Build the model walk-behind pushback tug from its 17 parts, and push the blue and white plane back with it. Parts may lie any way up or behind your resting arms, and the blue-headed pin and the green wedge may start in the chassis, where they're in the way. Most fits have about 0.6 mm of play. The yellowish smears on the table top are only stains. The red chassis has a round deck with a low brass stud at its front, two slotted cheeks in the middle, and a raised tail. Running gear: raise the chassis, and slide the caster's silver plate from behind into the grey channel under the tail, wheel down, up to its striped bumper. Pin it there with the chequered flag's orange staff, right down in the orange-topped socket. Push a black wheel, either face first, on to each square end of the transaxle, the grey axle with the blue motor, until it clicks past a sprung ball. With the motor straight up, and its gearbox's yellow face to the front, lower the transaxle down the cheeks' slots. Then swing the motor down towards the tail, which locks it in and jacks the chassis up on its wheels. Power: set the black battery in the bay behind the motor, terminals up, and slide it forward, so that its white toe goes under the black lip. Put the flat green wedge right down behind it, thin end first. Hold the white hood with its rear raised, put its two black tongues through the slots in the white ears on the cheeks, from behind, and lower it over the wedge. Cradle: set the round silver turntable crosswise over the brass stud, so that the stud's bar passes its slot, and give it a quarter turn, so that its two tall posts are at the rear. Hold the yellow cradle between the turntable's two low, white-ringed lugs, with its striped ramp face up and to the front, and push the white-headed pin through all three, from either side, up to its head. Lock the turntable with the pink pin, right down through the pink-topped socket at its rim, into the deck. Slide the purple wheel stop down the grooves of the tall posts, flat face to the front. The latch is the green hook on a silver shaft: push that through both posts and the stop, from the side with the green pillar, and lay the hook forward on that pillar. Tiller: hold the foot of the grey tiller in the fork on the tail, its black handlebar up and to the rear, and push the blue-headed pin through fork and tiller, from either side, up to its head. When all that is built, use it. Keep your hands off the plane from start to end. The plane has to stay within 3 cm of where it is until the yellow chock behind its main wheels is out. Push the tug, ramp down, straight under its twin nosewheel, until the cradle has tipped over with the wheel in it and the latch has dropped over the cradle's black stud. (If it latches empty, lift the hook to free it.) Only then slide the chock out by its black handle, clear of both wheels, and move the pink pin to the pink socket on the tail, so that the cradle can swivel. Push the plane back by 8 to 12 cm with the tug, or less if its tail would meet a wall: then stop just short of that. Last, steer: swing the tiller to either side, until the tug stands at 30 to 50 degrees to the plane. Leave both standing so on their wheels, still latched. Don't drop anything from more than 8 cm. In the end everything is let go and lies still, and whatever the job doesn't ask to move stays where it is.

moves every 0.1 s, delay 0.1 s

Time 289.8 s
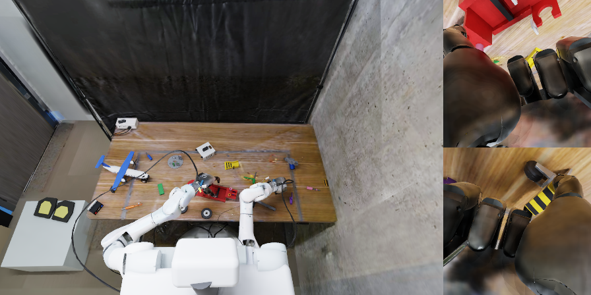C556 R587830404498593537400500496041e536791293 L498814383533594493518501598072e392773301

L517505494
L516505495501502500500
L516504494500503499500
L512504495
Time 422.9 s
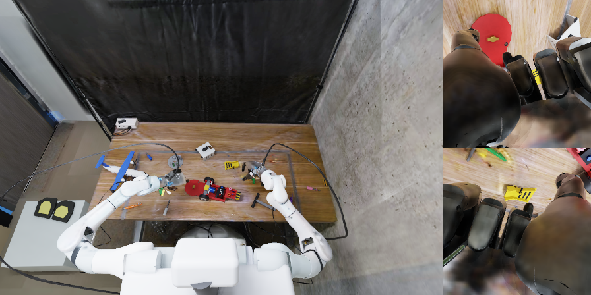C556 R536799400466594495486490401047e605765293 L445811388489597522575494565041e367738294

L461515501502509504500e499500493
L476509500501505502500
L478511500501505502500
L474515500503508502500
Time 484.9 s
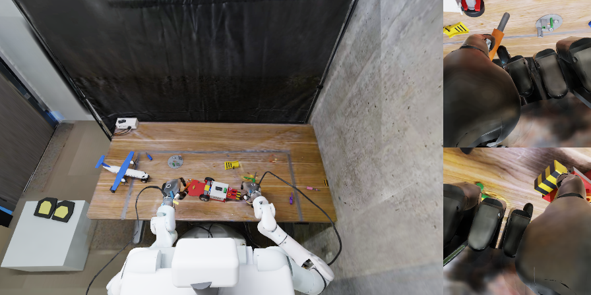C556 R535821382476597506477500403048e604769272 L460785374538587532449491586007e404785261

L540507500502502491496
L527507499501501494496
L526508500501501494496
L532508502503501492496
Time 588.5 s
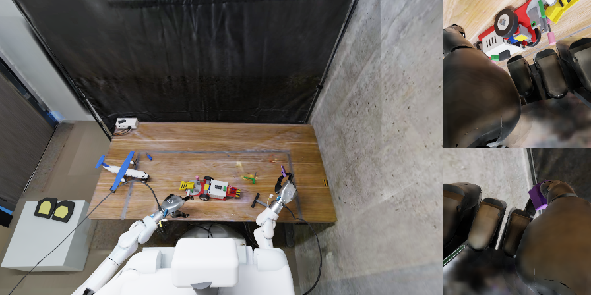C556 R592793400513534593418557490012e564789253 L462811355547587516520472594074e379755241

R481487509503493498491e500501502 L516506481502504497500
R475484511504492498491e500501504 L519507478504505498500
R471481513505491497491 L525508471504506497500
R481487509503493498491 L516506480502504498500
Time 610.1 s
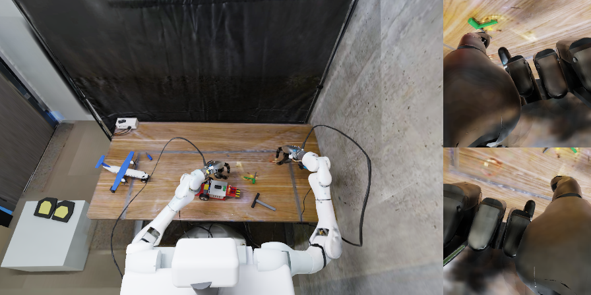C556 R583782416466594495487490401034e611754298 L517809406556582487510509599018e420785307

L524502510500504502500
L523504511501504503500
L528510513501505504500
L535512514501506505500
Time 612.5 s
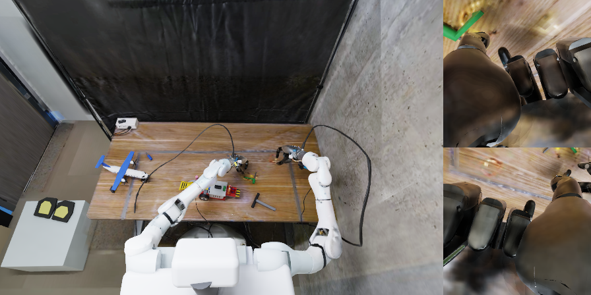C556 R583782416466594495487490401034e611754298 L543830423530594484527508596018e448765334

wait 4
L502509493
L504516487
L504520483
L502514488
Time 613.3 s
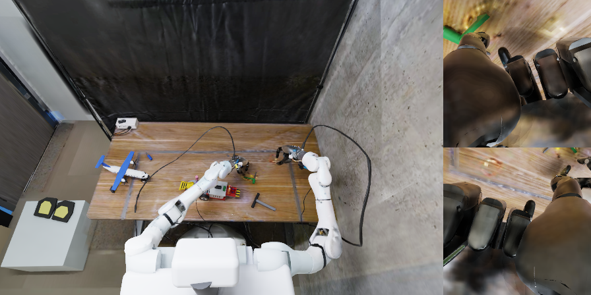C556 R583782416466594495487490401034e611754298 L544833421530594484528507596018e448766332

L502511493
L502511496
L502513496
L502510496
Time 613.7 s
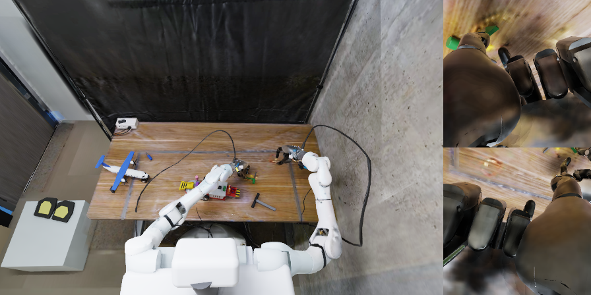C556 R583782416466594495487490401034e611754298 L545837418530594484527507596018e449768331

L501508496
L502508497
L502509497
L502509497
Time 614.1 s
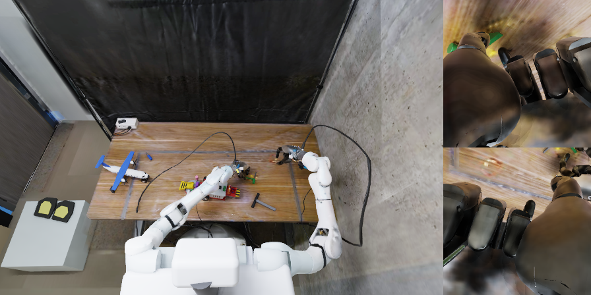C556 R583782416466594495487490401034e611754298 L546840417530594484527508596018e450768330

L501507498
L501504499
hold
hold
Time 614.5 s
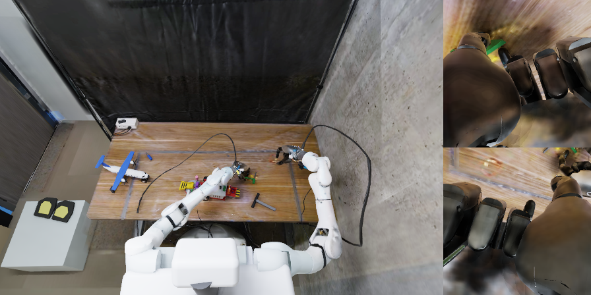C556 R583782416466594495487490401034e611754298 L547842417530594484527508596018e451768330

hold
L500500500500500500481
L500500500500500500481
hold
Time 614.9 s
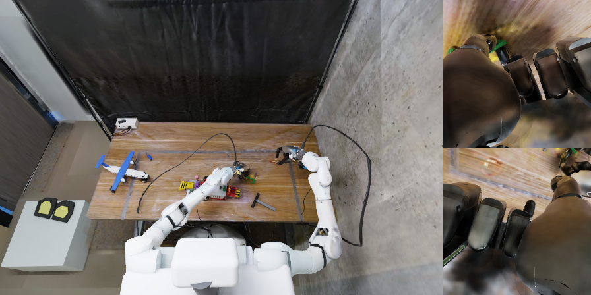C556 R583782416466594495487490401034e611754298 L547842417530594484527508596004e452768330

hold
hold
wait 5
L500486499
L499471499
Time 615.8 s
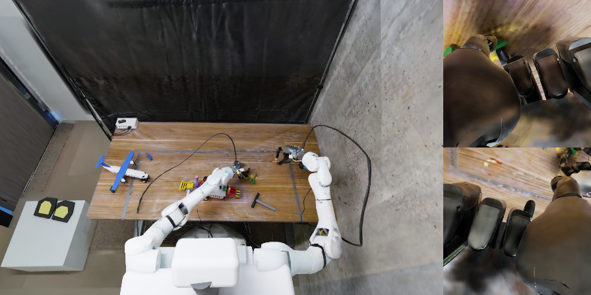C556 R583782416466594495487490401034e611754298 L547841417529594483528508596003e451768330

L496456500
L491450499500499500500
L481450496499498500500
L474450494499497499500
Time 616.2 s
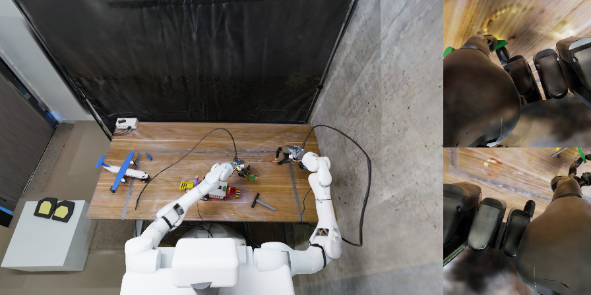C556 R583782416466594495487490401034e611754298 L544826414528594482527511596003e444770330

L468463494500496499500
L467474494501496499500
L468481493500496499500
L466484493500495499500
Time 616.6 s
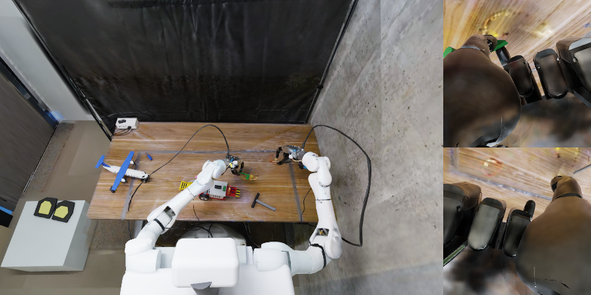C556 R583782416466594495487490401034e611754298 L532813411529594482523512597003e434773327

L465486494500495499500
L464489493500496500500
L464490492501496501500e471504489
L463491491502496501500
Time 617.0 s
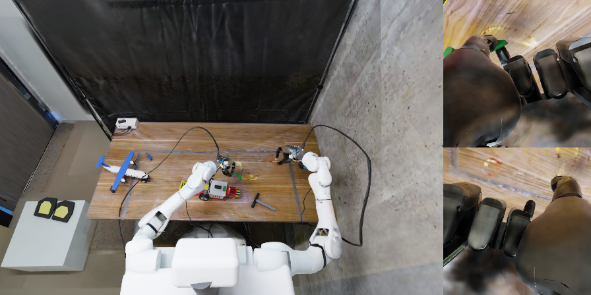C556 R583782416466594495487490401034e611754298 L519809407530594483518512598003e424776322

L464492491502496501500
L464495490501496501500
L463495489501496502500
L463496489502496502500
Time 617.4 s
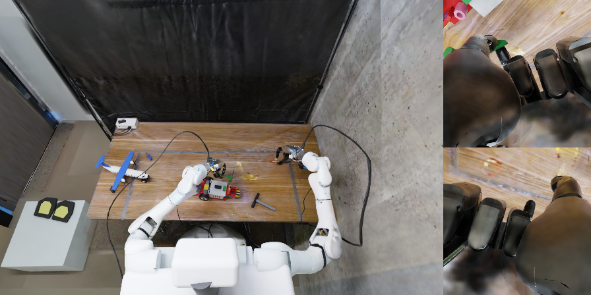C556 R583782416466594495487490401034e611754298 L506806402528595485513511598003e414778316

L464496488502496503500
L464498486502497503500
L465498486502497503500
L465500486503497504500e469492483
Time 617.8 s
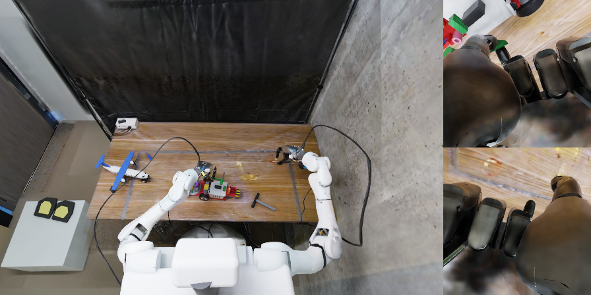C556 R583782416466594495487490401034e611754298 L492805396525596488509510599003e404777309

L465500484503497505500e468489482
L466500484503498505500
L467501482503499506500
L466502482503499506500
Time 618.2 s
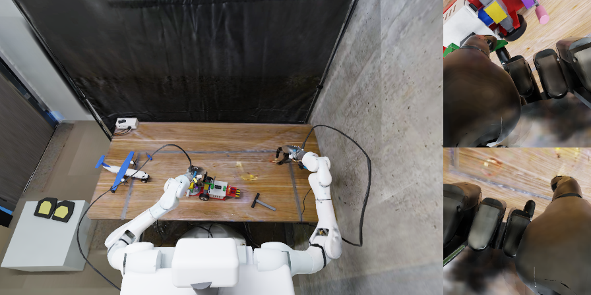C556 R583782416466594495487490401034e611754298 L480806390518598492505507600003e393774301

L467502481503500506500
L468504480504501507500
L469506479504502509500
L470508478503503509500
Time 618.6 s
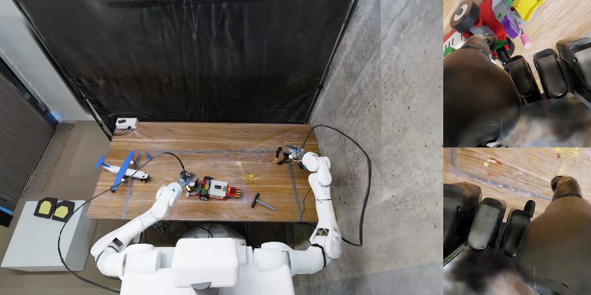C556 R583782416466594495487490401034e611754298 L467807382509600497506503600003e383768292

L473513479503505508500
L474519480503506509500
L477520481502506508500
L484521488502505505500
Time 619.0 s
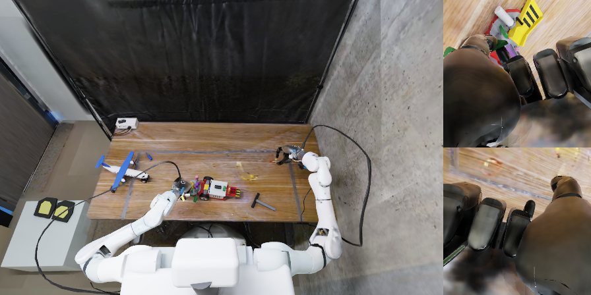C556 R583782416466594495487490401034e611754298 L457813374497600500512500599003e375760284

L489520496501503504500
L492520498500502503500
L496514499500502502500
L497511502
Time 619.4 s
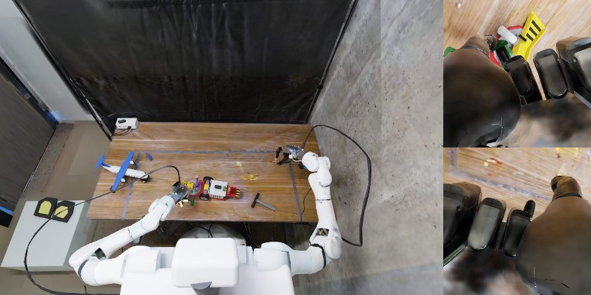C556 R583782416466594495487490401034e611754298 L454820372493600502517500599003e373757281

L499509505
L501507506
L502505506
L502504506
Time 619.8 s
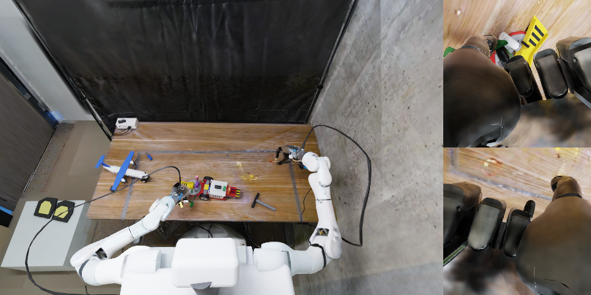C556 R583782416466594495487490401034e611754298 L453824373491600501517500598003e374758281

L501504506
L501504506
L501502504
L501499503
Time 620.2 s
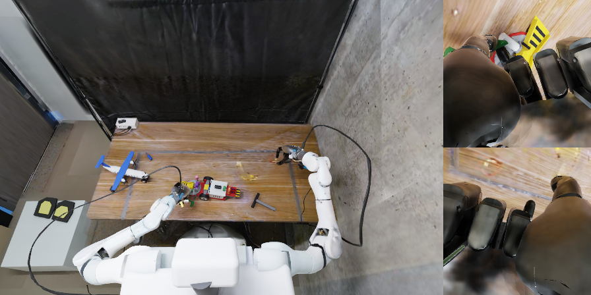C556 R583782416466594495487490401034e611754298 L453827374492600501517501598003e374760281

L501498502
L500498502
L500498502
L500499502
hold
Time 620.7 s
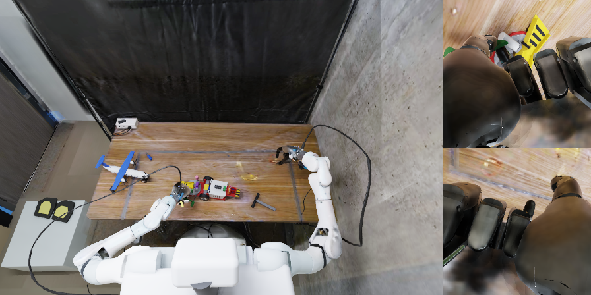C556 R583782416466594495487490401034e611755298 L454826374492600501518500598003e375760281

R486503499501501501490
R471507498502503501490
R461511495501502501500
R473509495
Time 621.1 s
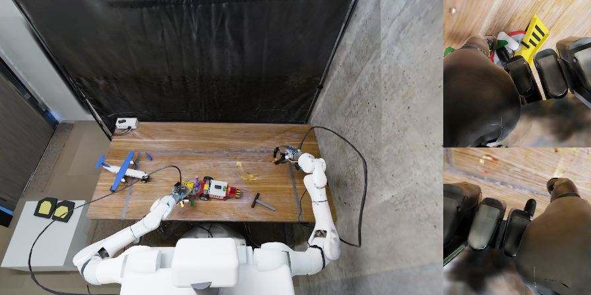C556 R577782416465594498483492402026e610757297 L454826375492600502518500598003e375760281

R474509496501501501500
R470509497502503501500
R459512494501501502500
R473509495
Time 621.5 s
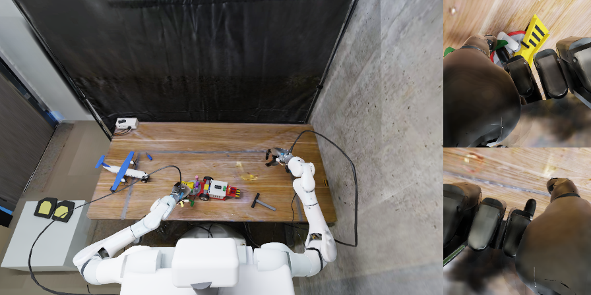C556 R566785415464593501480493402026e608761295 L454826375492600502518500598003e375760281

R474507496501501501500
R470508497501503501500
R459511494501501502500
R473507496
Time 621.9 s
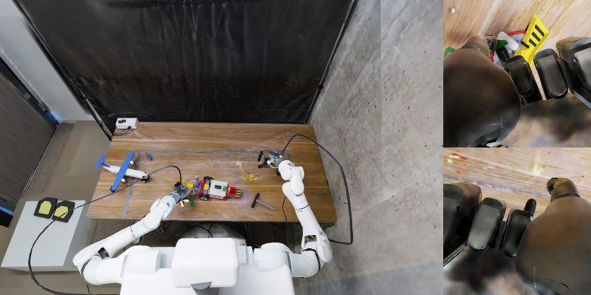C556 R556789413462593503477494403026e605765295 L454826375492600502518500598003e375760281

R474506497501501501500
R470507498501503501500
R458509495501501501500
R472505497
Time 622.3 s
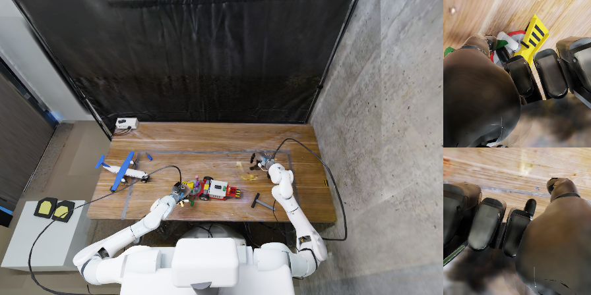C556 R545792412461592506474495404026e601769296 L454826375492600502518500598003e375760281

R472504497502501501500
R470506498502503502500
R458510494501501502500
R472506497
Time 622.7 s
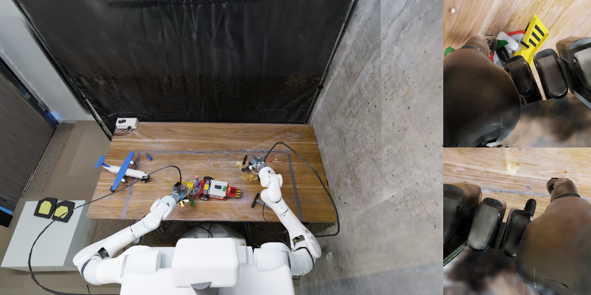C556 R534795411460591509470496405026e597773298 L454826375492600502518500598003e375760281

R472504497501500501500
R470505499502503502500
R458508495502502502500
R471505496
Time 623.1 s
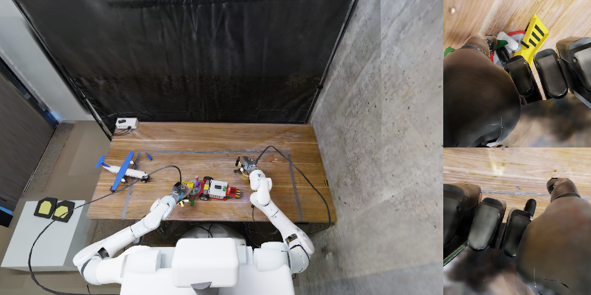C556 R524797410459591512467498406026e591777300 L454826375492600502518500598003e375760281

R471504496501500502500
R470505498502502502500
R459510495501502502500
R473507496
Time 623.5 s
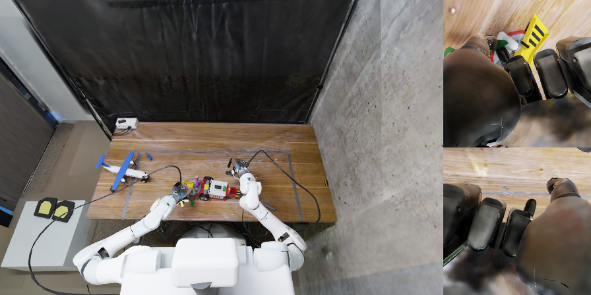C556 R512800409458590515464499407026e584780303 L454826375492600502518500598003e375760281

R473505497500500501500
R471506499502502501500
R460510496501502502500e462515500
R473507496e470513496
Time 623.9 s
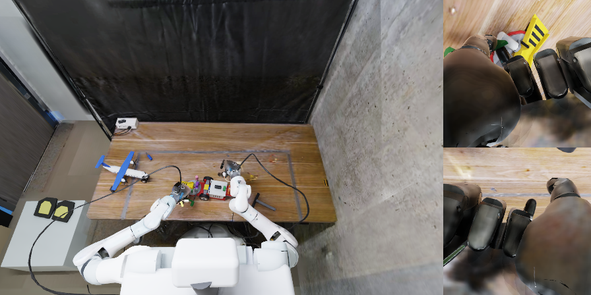C556 R502802408457589518462500408026e575784305 L454826375492600502518500598003e375760281

R472509495500501502500
R469510496501503501500
R460513493500502502500
R460510495501502502500e458510490
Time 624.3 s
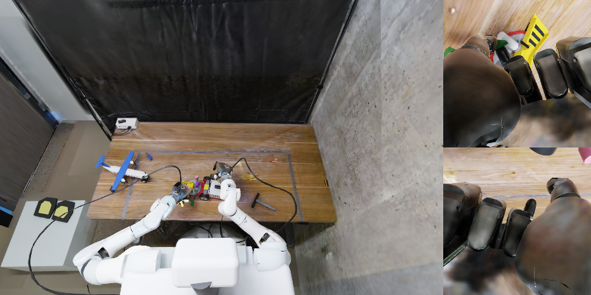C556 R490805406456588520459501409026e563788303 L454826375492600502518500598003e375760281

R467508497e459509486
R470512494499502502500
R479510495
R485510498
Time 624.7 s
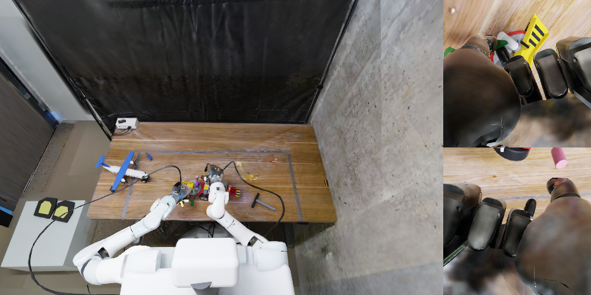C556 R479808406456587523456501410026e550790300 L454826375492600502518500598003e375760281

R490510501e484503487
R493512500e484503485
R495512499
R497511499
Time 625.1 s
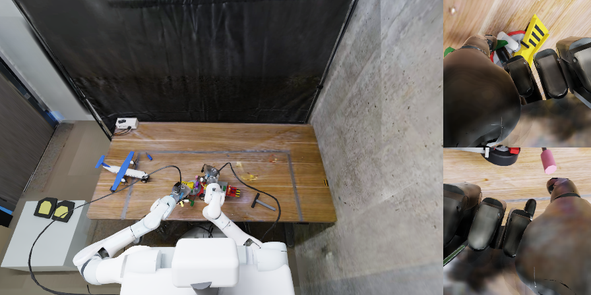C556 R474811406455587523456501410026e544791297 L454826375492600502518500598003e375760281

R496508500
R496508501
R496508501
R498505500e493501493
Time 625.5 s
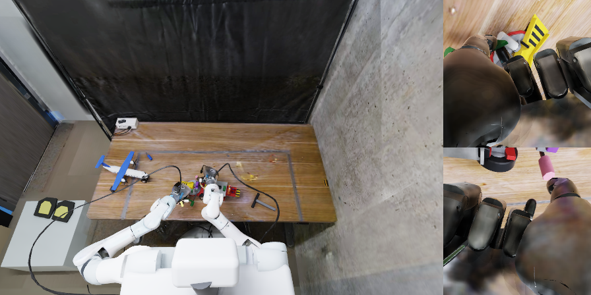C556 R473814406455587523456501410026e543791295 L454826375492600502518500598003e375760281

R499503499e495501493
R500503498
R501503498
R501502499
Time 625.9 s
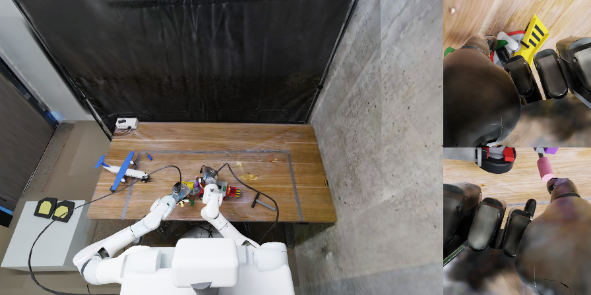C556 R472814406455587523456501410026e541791294 L454826375492600502518500598003e375760281

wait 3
R497508501
R494514503501499500500
R493516502
R495513501
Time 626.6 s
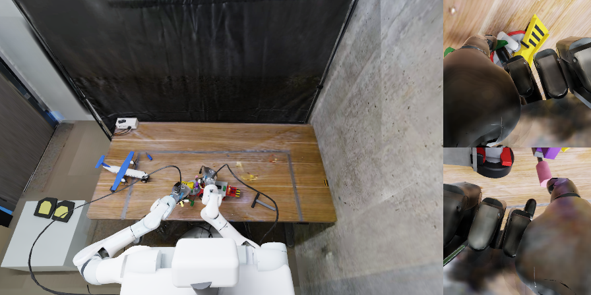C556 R471818407455586523457502410026e540791293 L454826375492600502518500598003e375760281

R495510501499499501500
R495508502
R499505502
R498505501
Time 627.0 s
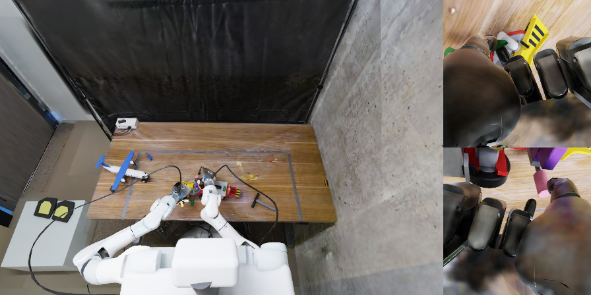C556 R469821408454586522458501409026e539791293 L454826375492600502518500598003e375760281

R497505502
R496507501
R496506502
R498503501
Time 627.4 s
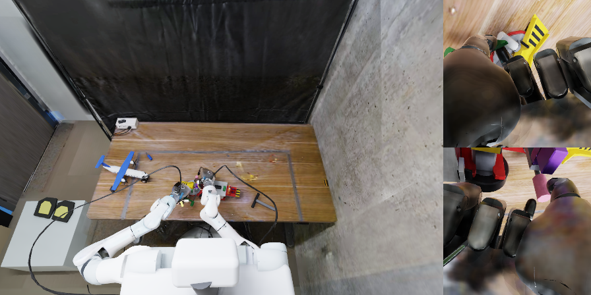C556 R468824408454586522457501409026e539791293 L454826375492600502518500598003e375760281

hold
hold
hold
R499499500501500500474
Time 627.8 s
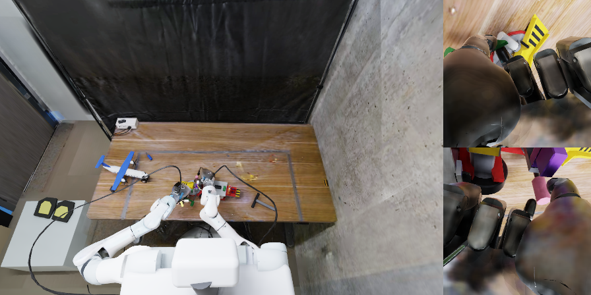C556 R468824408454586522457500409026e538791293 L454826375492600502518500598003e375760281

R499499500501500500474
R499500500500500500488
R500500500500500500488
R500500500500500500488
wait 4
L500500500501497499500
L501501499502493499500
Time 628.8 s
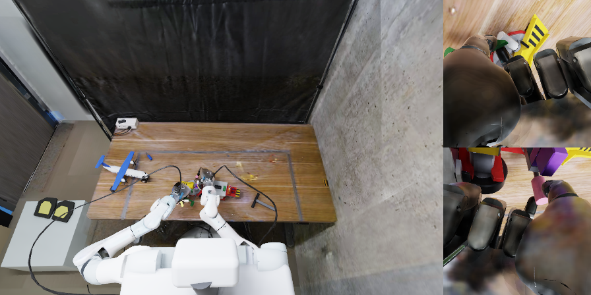C556 R468824408454586522457501410015e538791292 L453826375492600502517499599003e375760281

L503504496502492498500
L505506493501492497500
L503505497500495498500
L504503499
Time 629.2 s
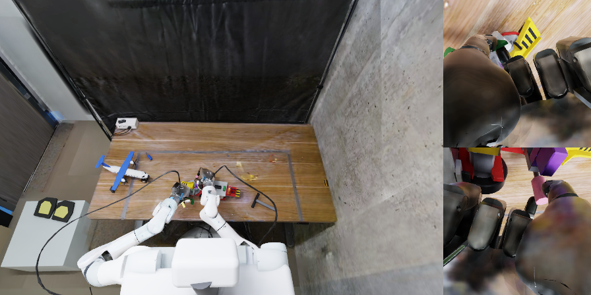C556 R468824408454586522457501410015e538791292 L453826376493600506506495600003e378764279

L502502502
L502501504
L502502503
L501501503
